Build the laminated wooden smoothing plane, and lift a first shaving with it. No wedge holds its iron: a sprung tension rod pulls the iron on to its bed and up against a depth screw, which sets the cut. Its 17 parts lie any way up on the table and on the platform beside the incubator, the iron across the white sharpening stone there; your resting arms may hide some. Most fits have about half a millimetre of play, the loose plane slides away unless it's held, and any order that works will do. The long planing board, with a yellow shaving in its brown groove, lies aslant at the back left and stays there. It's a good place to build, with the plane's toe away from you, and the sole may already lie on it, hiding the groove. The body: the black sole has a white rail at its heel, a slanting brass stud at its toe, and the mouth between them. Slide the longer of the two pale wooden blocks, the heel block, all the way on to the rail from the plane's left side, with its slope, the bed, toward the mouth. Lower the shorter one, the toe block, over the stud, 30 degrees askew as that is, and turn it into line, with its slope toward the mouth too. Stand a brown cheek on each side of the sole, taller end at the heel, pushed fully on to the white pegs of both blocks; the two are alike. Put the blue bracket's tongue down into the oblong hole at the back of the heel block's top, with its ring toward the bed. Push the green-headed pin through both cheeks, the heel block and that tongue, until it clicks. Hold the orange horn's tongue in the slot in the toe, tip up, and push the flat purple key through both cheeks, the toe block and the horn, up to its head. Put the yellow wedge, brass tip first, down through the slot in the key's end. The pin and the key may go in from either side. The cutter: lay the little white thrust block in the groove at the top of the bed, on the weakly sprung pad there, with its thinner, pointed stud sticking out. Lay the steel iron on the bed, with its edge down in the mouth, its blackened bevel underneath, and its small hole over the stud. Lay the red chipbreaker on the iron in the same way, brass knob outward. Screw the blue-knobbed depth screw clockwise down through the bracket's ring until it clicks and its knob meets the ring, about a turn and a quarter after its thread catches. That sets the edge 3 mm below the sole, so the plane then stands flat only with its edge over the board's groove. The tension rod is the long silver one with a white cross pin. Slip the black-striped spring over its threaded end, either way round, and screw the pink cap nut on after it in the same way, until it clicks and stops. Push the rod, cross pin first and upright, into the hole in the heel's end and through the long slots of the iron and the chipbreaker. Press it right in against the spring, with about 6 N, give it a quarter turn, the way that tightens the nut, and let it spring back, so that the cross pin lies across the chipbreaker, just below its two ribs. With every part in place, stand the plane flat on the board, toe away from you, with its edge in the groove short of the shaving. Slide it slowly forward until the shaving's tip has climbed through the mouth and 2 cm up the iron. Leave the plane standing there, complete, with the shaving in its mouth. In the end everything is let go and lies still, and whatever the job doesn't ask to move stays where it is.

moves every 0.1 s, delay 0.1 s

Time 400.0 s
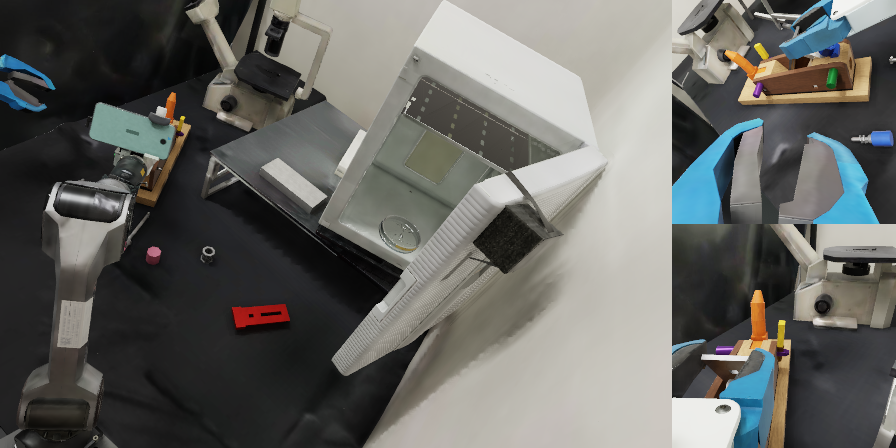C541 R454681480502516599600500498043 L404667461574547548524548415029

R499503500
R499502500
hold
R500502500
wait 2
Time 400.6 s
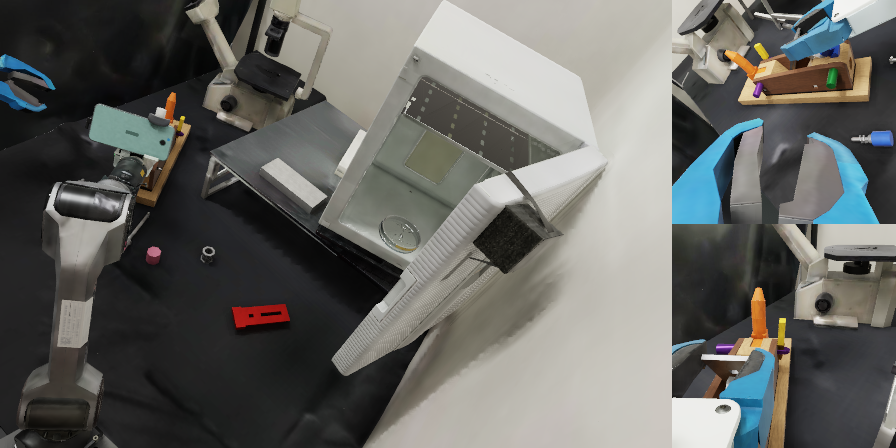C541 R453681480502516599600500498043 L404667461574547548524548415029

hold
R499501499
R500502499501499500490
R500504497
R500504496502500501490
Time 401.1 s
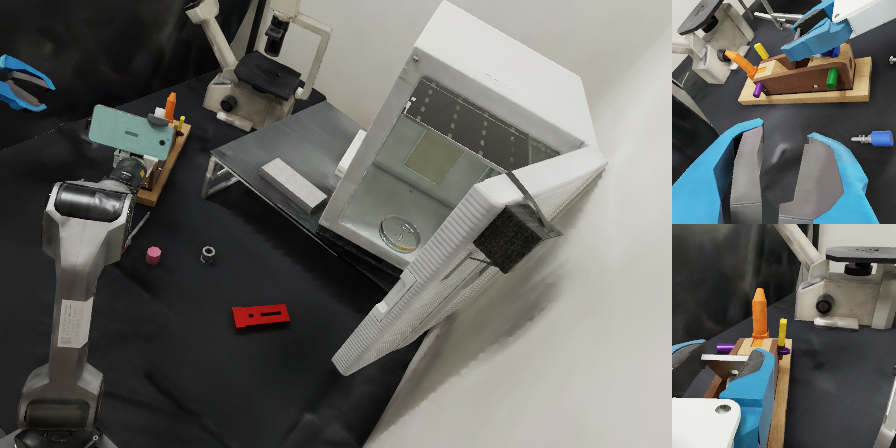C541 R453682480501515599600499499043 L404667461574547548524548415029

R500505496503500501490
R501505496503500500490
R501503496504500500490
R501505495
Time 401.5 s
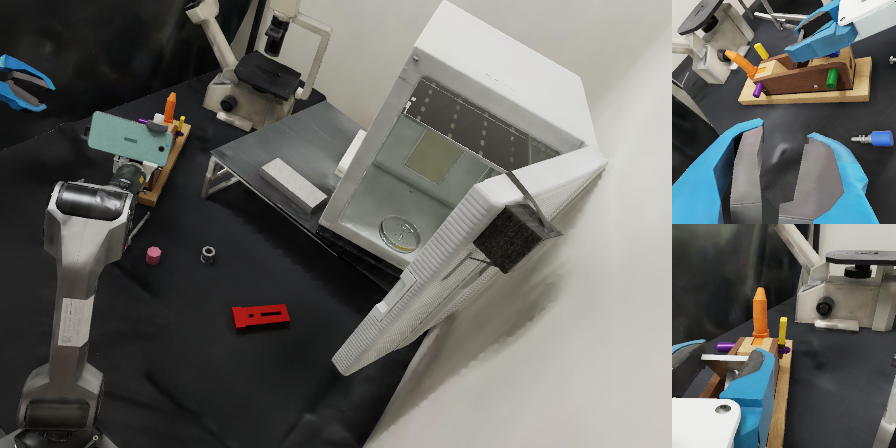C541 R453682479501511599600499499043 L404667461574547548524548415029

R501508493503501500490
R501511492503501500490
R502515491503501500490
R502518491502501500490
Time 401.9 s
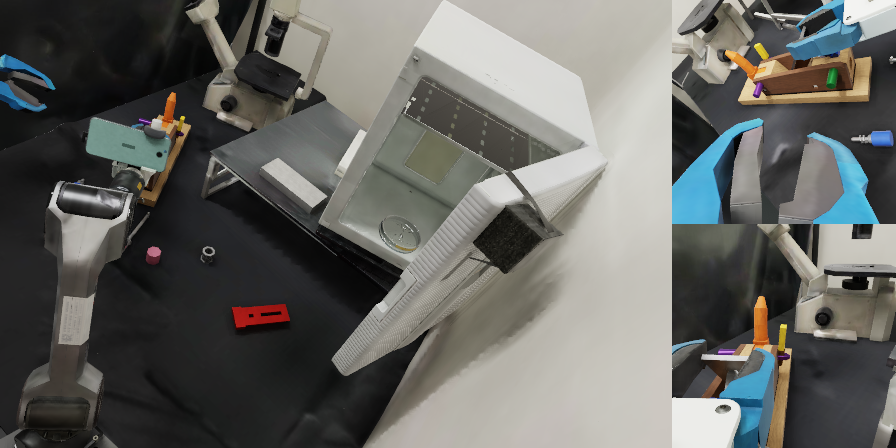C541 R453681477501503600600499499043 L404667461574547548524548415029

R502520491
R502523491499500500490
R502526491
R501528491497500500490
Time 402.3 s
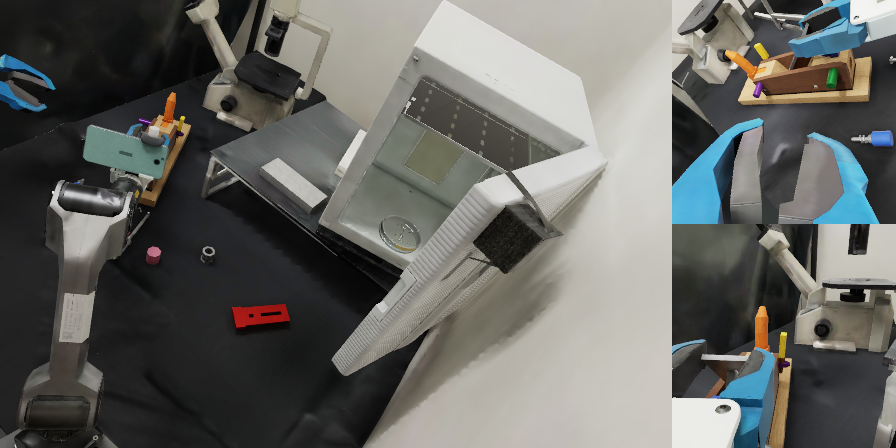C541 R453679476501496600600500499043 L404667461574547548524548415030

R500530492496500499490
R501531492495500499490
R501532494493501499490
R502533495492501500490
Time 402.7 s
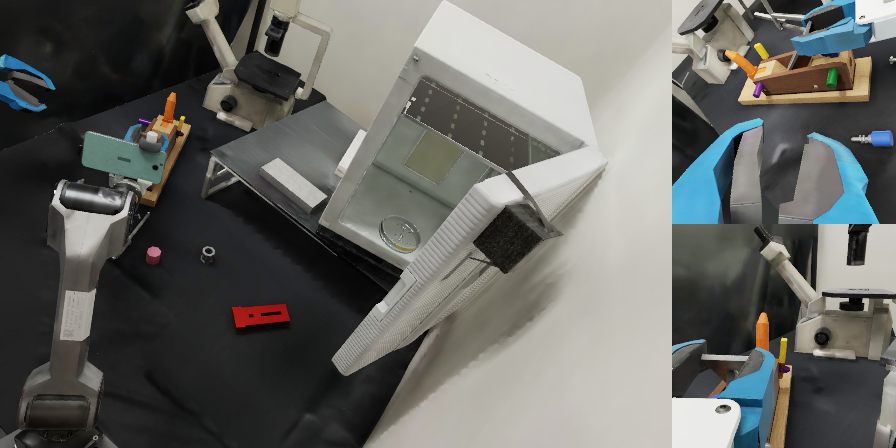C541 R453679474501492600600500499043 L404667461574547548524548415030

R502533496492501500490
R502533496491501500490
R502533496491501500490
R502533496491501500490
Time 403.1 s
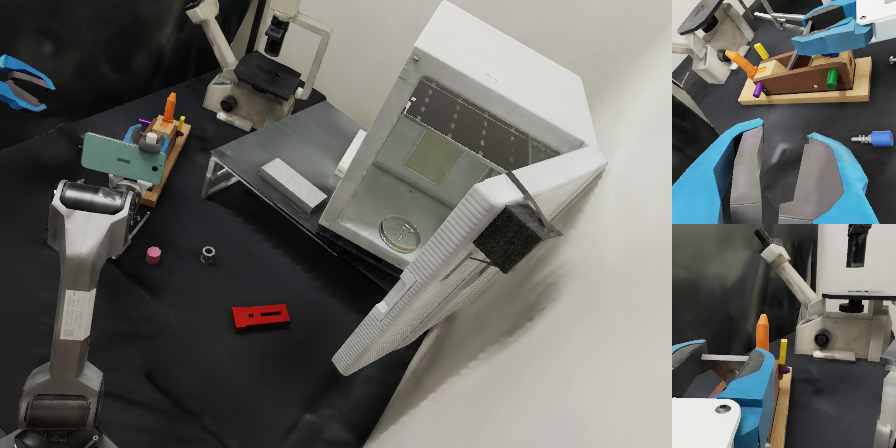C541 R453679474501491600600500499043 L404667461574547548524548415030

R501532496491500499490
R501530496492500499490
R501529496492500499490
R502528498491500499490
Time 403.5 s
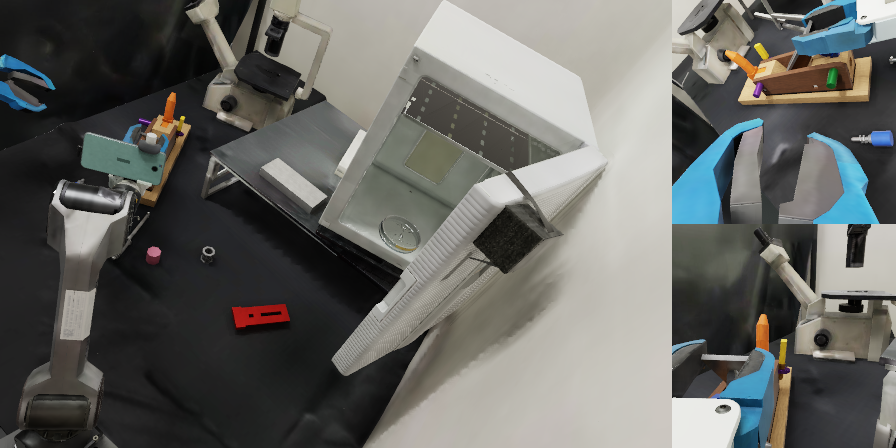C541 R453679474501491600600500499043 L404667461574547548524548415030

R502526499490500499490
R502522502488501500490
R502518504486500500490
R502513507485500499490
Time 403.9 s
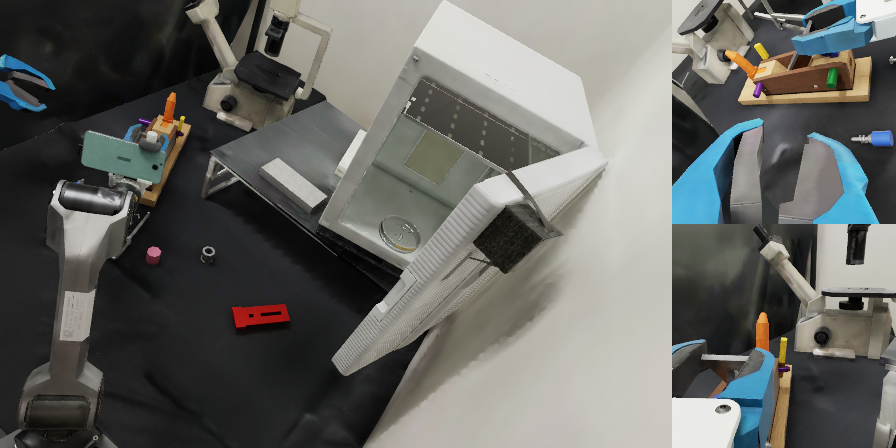C541 R453679475502495600600500499043 L404667461574547548524548415030

R502508508486500499490
R501503509487500499490
R501498508489500499490
R501497508492500499490
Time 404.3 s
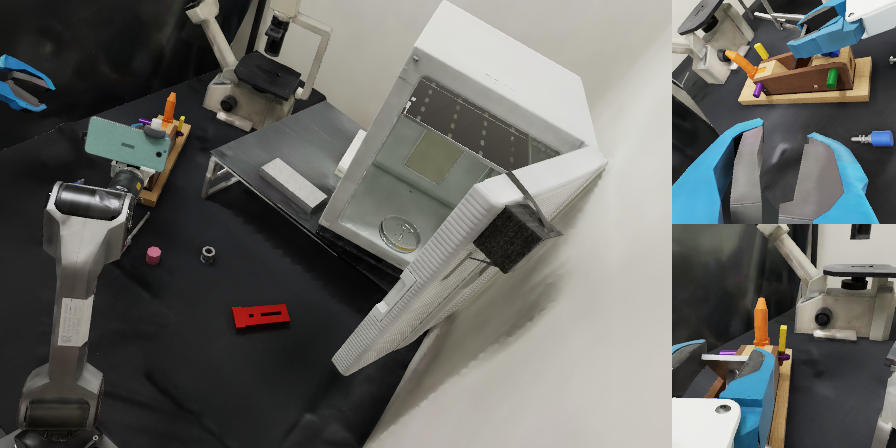C541 R453681477502509600600500498043 L404667461574547548524548415030

R501496508494500499490
R502496508497500500490
R502497507
R502495506
